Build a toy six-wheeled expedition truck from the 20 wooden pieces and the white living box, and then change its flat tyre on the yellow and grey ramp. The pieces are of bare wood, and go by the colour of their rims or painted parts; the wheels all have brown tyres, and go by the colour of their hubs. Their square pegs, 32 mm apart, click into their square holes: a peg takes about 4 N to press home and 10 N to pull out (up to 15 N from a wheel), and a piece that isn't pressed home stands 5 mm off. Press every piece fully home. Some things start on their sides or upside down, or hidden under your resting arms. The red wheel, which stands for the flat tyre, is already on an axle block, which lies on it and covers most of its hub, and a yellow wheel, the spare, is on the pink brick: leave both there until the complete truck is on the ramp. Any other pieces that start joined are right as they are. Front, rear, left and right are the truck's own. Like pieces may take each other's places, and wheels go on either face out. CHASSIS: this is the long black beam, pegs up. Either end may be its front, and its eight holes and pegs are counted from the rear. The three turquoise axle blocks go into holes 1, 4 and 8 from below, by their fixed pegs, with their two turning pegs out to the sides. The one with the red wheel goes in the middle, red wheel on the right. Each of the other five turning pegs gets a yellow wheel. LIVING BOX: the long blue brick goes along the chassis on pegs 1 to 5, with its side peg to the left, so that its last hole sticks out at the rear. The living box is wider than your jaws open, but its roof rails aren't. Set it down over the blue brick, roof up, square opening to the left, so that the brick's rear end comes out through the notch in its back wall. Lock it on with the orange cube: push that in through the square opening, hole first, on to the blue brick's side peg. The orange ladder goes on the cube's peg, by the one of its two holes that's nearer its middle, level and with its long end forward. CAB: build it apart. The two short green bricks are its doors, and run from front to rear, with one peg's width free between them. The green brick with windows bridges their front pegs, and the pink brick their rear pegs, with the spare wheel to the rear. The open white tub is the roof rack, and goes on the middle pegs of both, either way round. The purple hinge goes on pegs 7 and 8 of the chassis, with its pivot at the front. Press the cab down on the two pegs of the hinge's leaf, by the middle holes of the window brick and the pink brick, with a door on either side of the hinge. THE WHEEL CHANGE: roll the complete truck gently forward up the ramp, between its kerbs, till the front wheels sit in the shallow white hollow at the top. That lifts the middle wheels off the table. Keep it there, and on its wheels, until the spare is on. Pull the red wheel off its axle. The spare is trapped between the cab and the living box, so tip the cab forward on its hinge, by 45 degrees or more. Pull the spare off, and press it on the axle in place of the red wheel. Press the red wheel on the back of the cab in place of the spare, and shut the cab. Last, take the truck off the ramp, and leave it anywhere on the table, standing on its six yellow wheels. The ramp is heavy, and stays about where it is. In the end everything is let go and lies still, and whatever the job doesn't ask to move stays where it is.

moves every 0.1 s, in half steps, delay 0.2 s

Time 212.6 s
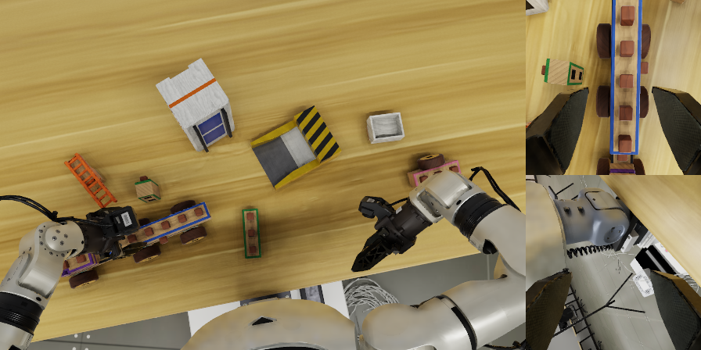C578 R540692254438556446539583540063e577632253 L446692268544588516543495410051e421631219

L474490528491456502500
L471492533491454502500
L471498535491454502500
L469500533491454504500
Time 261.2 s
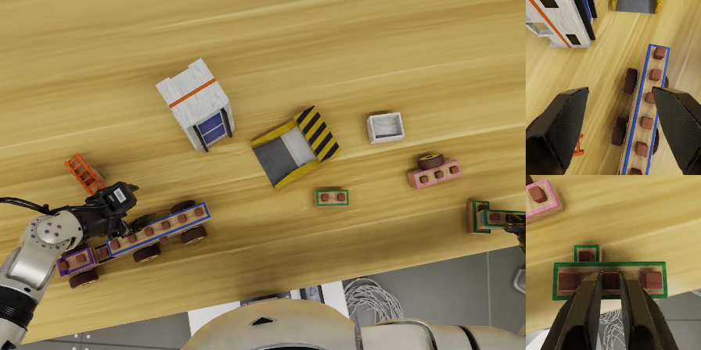C578 R616704275501585552600499499013e583635231 L451684278553578535556499417051e421627221

hold
R500498498508500500490
R501496494516500499490
R498498500516500501490
R497500507510500500490
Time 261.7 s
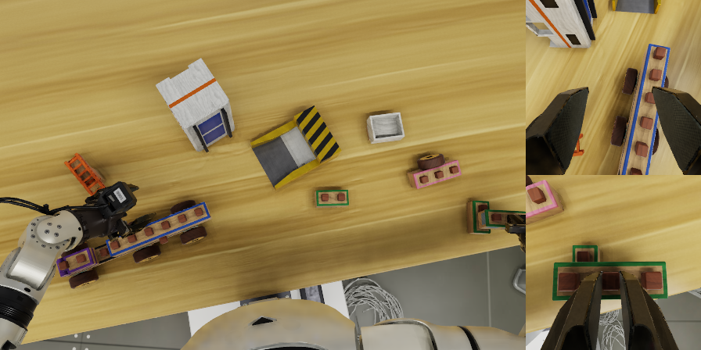C578 R617704273502583555600498500013e583635230 L451684278553578535556499417051e421627221

R497502506
hold
R496504499
R498502500
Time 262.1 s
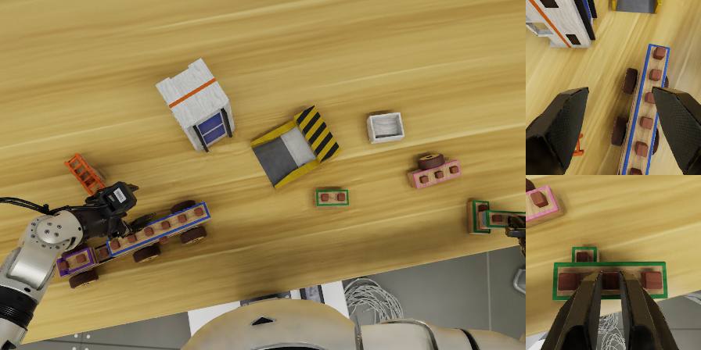C578 R616703274502581558600498500013e583636229 L451684278553578535556499417051e421627221

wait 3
R498504500
R498506498502500502490
R499508496
R503508496
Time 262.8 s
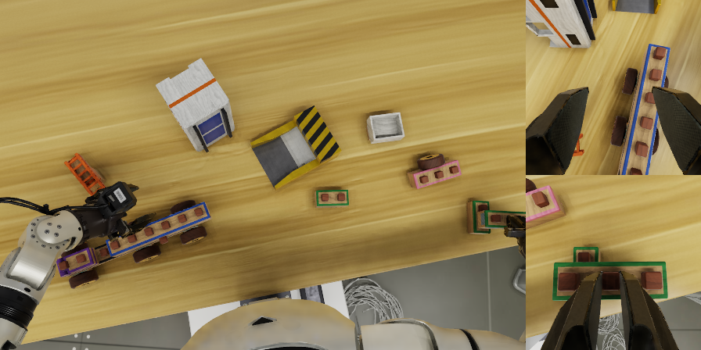C578 R616704274502581559600499499013e583636228 L451684278553578535556499417051e421627221

R502508498
R503508496
R500512492
R500516492
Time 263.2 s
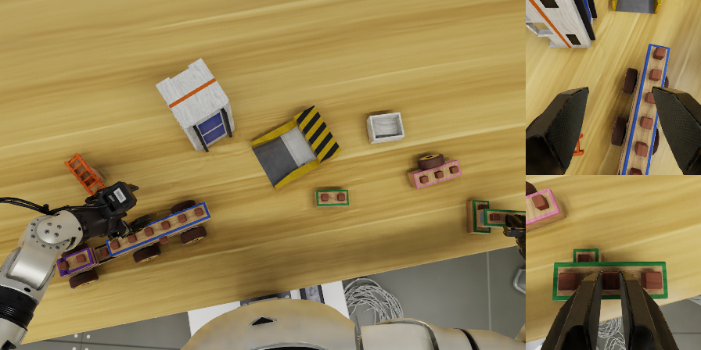C578 R616704275501580560600500499013e583638229 L451684278553578535556499417051e421627221

R500516492
R500514490
R498514487494502501490
R498514487494502501490
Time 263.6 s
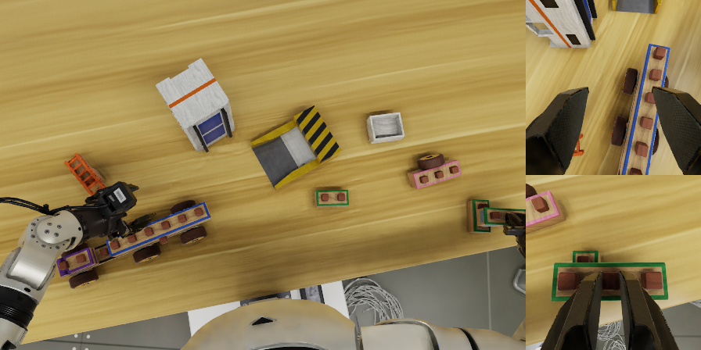C578 R616705276501579561600499500013e583639229 L451684278553578535556499417051e421627221

R498514487494502501490
R498514487
R498514487
R498514487
R499514485
R496514487
R498512487
R496512487
R496512487
R498498489
R498486489
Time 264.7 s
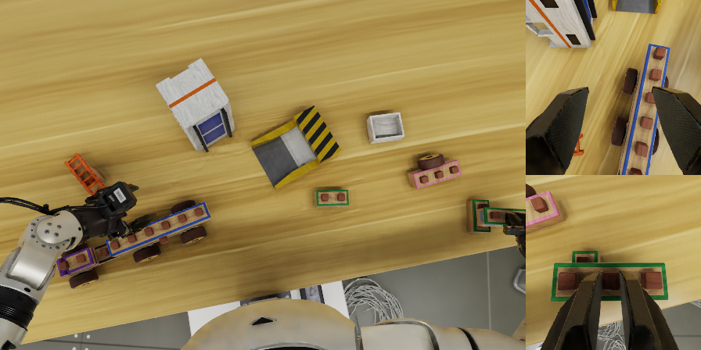C578 R616705276501579561600499500013e583638229 L451684278553578535556499417051e421627221

R498468491502500500490
R499452504513498496490
R485460503509498498490
R473474501500500500490
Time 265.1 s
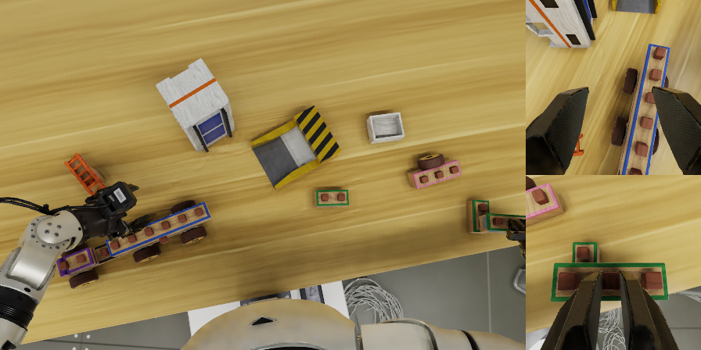C578 R617702272502581559600498499013e583634228 L451684278553578535556499417051e421627221

R470486498495500503490
R472494497495500503490
R478496496497500504490
R483498495495500503490
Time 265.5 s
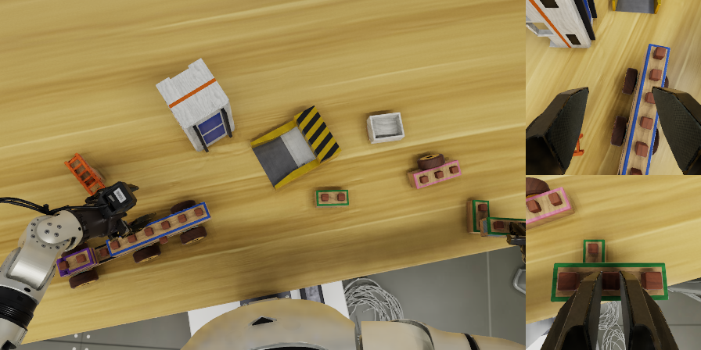C578 R613698270502582557600498499013e583626227 L451684278553578535556499417051e421627221

R485498495
R487500493496500501490e500492488
R485500491496502501490e499494484
R489500494494500499490
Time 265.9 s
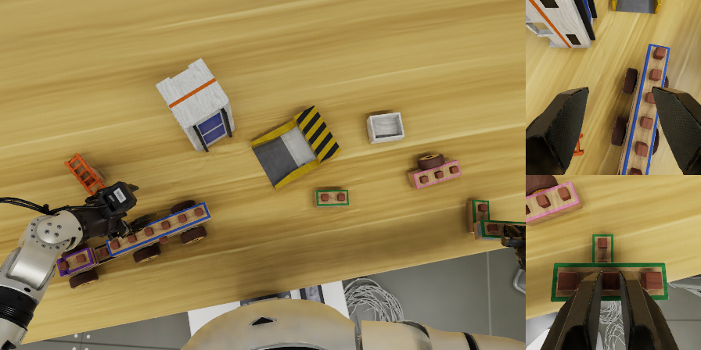C578 R610697269501583555600499499013e583623227 L451684278553578535556499417051e421627221

R492498498
hold
hold
R501502496
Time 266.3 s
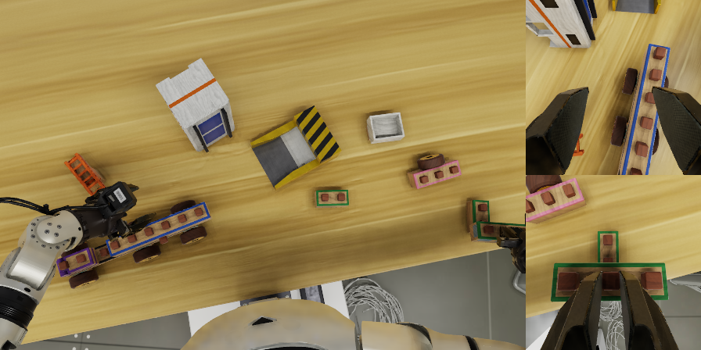C578 R609697269502584554600499499013e583622226 L451684278553578535556499417051e421627221

R501504494
R501504494
R501502496
R501502494
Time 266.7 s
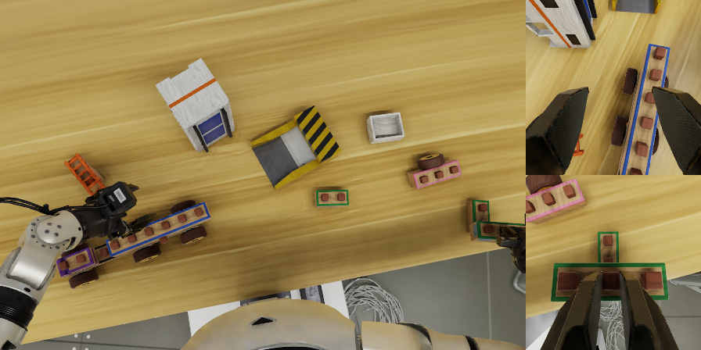C578 R609697269502585553600499499013e583622226 L451684278553578535556499417051e421627221

hold
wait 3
R516506513508500500490
R528510522515500499490
R536514515513500496490
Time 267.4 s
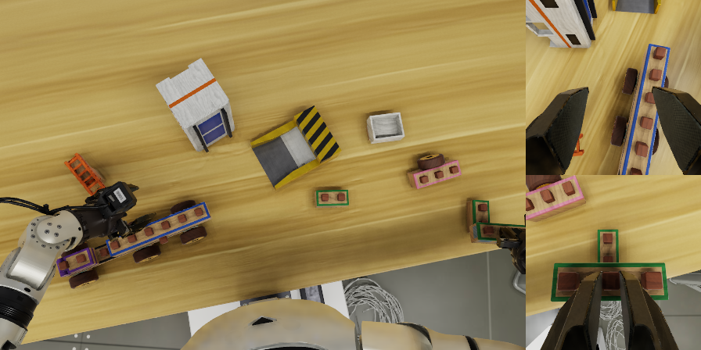C578 R609697269502583555600499498013e583624226 L451684278553578535556499417051e421627221

R533520498505500495490
R526516501503500494490
R522512504503498496490
R518510503503498496490
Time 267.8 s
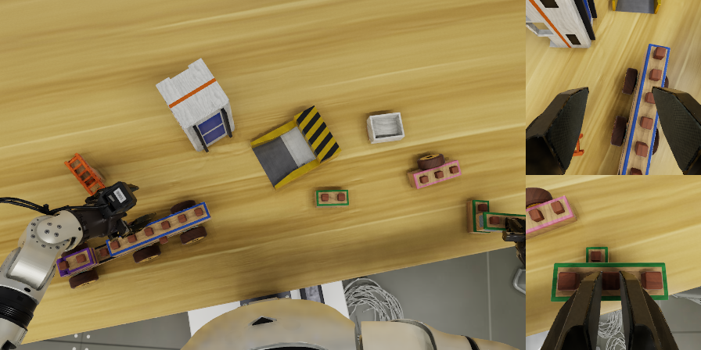C578 R613700273503578562600498498013e584630225 L451684278553578535556499417051e421627221

R514506503
R508508500
R506510501
R504514501
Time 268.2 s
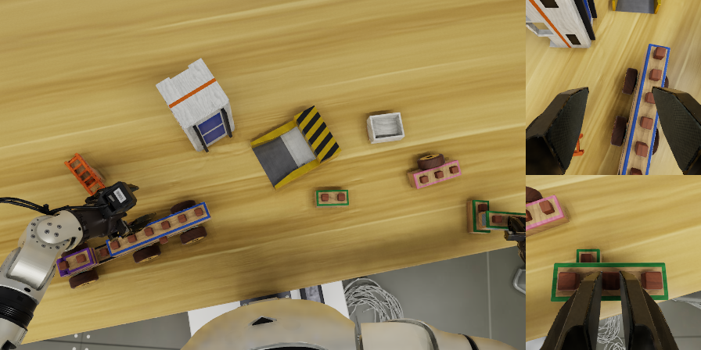C578 R616702274503577564600497498013e583636225 L451684278553578535556499417051e421627221

R504508501
hold
R502496502
R501496504
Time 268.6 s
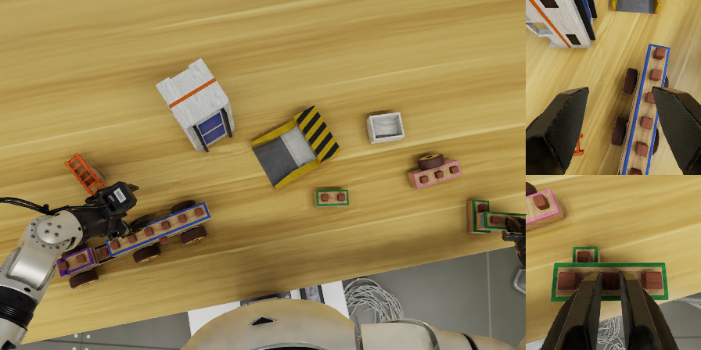C578 R616704273503577563600497498013e583638225 L451684278553578535556499417051e421627221

R501496506
R501496504
hold
hold
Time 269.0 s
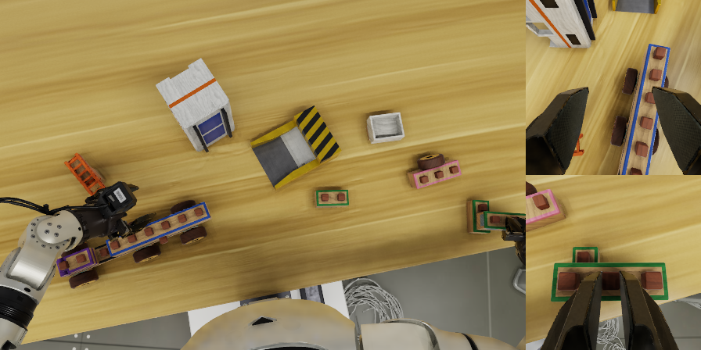C578 R616704274503577563600497498013e583638225 L451684278553578535556499417051e421627221

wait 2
R500496502504500499490
R499492504
R499494504
R499500504
hold
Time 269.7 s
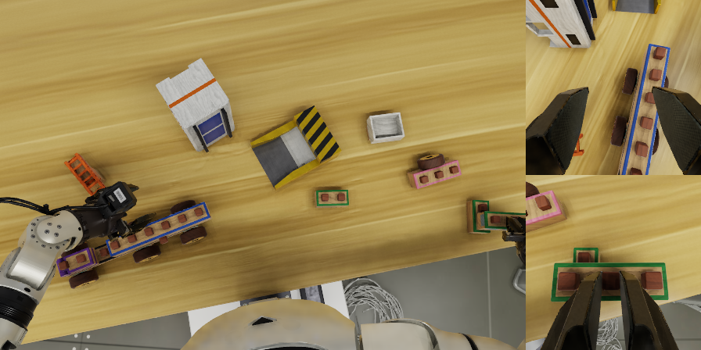C578 R616703274503577564600496500013e583637225 L451684278553578535556499417051e421627221

hold
hold
hold
hold
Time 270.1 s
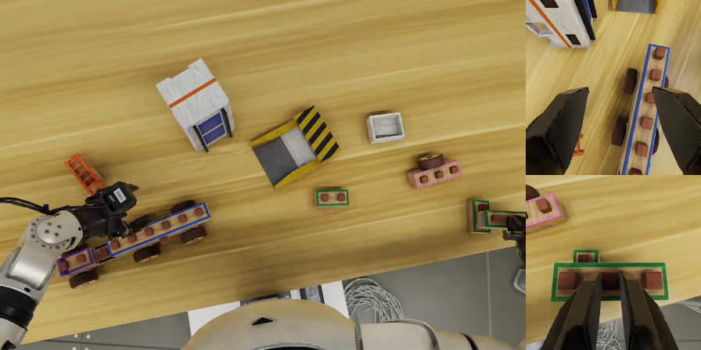C578 R616703274503576565600496499013e583637225 L451684278553578535556499417051e421627221

hold
R500504498502500500490
R500506498
R500508498
R500508498
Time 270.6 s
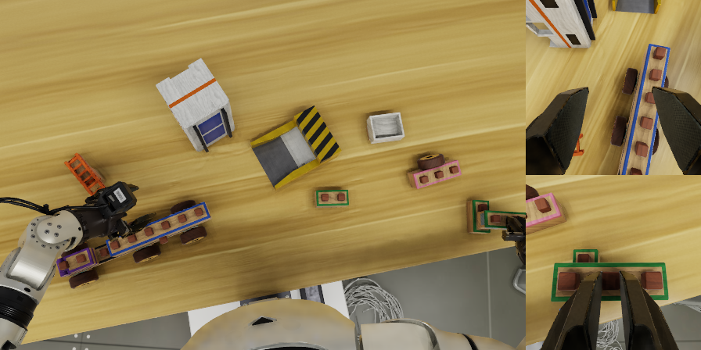C578 R616704274504576565600497498013e583638225 L451684278553578535556499417051e421627221

R501508496
R499510496
R497512495
R497516493
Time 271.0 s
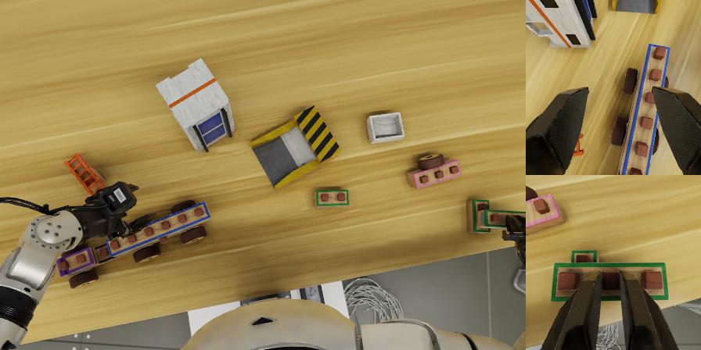C578 R616704275503575567600497499013e583640225 L451684278553578535556499417051e421627221

R498516491
R496514491
R496514489495504503490
R496514489
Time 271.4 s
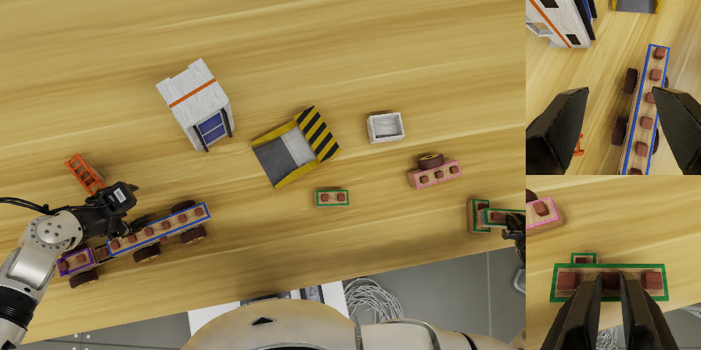C578 R617705275503574567600496500013e582640226 L451684278553578535556499417051e421627221

R496514489
R496514489
R496514489
R494514489
R494512489
R494512489
R496512489
